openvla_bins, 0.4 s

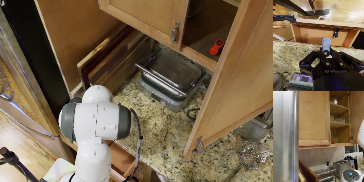R -200 209 1557, 17 46 87, -83 -42 38, 33. Camera 1480, 0 -53 -85

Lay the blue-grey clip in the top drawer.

116 129 130 137 126 135 1
